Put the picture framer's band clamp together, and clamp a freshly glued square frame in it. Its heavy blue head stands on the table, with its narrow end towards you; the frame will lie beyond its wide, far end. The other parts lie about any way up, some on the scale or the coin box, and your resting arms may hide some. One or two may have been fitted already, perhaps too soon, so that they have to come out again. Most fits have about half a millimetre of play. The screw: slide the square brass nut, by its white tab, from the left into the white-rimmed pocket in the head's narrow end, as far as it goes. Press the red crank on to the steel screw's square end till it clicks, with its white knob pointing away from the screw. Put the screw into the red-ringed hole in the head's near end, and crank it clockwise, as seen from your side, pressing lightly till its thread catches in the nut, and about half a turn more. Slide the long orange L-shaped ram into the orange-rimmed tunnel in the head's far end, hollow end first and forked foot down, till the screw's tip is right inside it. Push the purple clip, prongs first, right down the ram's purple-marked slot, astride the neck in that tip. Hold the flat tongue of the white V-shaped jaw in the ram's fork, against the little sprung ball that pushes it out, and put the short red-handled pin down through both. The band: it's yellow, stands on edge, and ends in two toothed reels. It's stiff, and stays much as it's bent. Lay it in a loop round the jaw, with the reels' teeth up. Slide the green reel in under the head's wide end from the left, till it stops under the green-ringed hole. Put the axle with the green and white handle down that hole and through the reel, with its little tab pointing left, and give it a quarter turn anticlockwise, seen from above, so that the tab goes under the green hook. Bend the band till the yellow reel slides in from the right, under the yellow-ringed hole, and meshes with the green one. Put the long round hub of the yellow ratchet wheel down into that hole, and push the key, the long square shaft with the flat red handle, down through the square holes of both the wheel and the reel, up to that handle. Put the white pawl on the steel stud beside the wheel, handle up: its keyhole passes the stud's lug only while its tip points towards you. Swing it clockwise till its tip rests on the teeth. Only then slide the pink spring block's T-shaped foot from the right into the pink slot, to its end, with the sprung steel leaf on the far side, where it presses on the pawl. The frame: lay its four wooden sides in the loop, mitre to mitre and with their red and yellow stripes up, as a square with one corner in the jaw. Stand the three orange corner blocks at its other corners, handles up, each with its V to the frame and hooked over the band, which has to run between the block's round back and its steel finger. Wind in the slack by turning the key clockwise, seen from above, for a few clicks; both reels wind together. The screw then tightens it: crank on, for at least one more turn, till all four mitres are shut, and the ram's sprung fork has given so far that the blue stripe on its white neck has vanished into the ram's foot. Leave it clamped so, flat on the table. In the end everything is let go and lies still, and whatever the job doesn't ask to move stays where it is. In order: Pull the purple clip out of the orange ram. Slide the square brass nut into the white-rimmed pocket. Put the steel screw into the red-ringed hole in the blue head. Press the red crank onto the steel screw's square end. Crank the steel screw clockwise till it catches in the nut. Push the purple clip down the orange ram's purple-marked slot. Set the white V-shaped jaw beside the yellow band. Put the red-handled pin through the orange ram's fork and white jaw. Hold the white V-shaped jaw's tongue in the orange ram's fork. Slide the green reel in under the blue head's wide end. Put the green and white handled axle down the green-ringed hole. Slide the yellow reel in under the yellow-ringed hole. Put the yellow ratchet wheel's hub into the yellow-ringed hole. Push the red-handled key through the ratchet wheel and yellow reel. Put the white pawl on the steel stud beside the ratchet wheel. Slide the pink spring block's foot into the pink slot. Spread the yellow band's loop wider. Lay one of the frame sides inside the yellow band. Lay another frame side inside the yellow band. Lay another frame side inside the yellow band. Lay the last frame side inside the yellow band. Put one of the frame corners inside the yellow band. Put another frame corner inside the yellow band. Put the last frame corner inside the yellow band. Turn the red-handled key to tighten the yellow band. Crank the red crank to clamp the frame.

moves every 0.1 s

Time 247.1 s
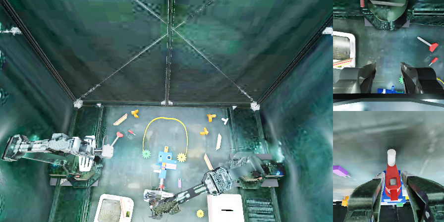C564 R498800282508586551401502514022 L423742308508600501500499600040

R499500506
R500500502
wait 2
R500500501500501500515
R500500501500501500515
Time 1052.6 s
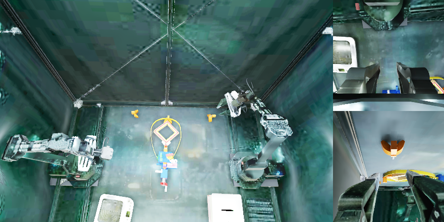C564 R587785391439579493514503401037 L423742308508600501509498600026

R502509498497500500500
R502508498
R502508498
R502507498
R502507498
R502507498
R502507498
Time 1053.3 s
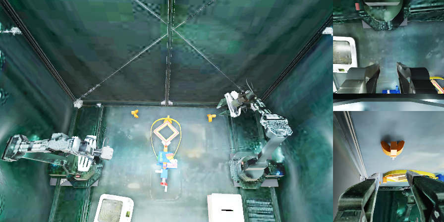C564 R587785391439579493514502401037 L423742308508600501509498600026

R502507498
R502506498
R502504499
R502502499
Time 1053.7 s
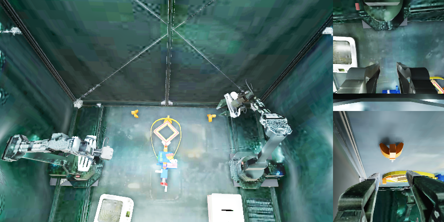C564 R588787391439579492514500401037 L423742308508600501509498600026

R502501499
R502501499
hold
R501502499
R501501500
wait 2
R499506499
R497512499
R494516498
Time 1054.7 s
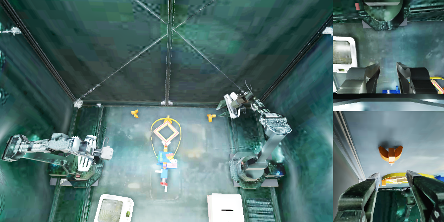C564 R588790390440579491514500401037 L423742308508600501509498600026

R492517498
R490517497
R490517497
R492511498
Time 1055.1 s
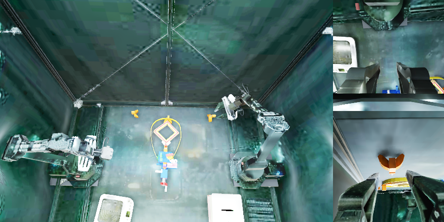C564 R586795390440579492514500401037 L423742308508600501509498600026

R493510498500500500496
R494510498
R494510497
R494507498
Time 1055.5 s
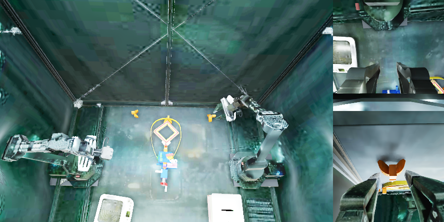C564 R585798390440579492514500401034 L423742308508600501509498600026

R495507498
R496507498
R497508498
R497509498
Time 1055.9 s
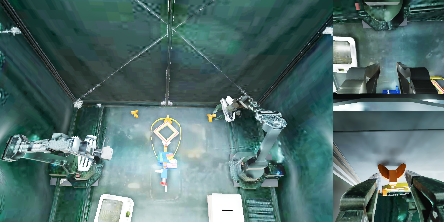C564 R584801390440579492514500401034 L423742308508600501509498600026

R497507498
R497504498
R497501498
R497501498
R497501498
R497501498
R497500498
R497500498
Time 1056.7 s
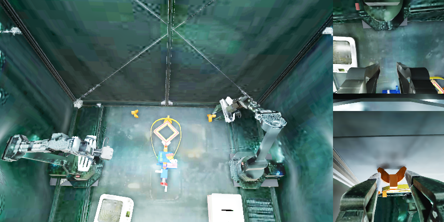C564 R584802390440579492514500401034 L423742308508600501509498600026

R498500499
R498500499
R498500499
R498500499
R498500499
R498500499
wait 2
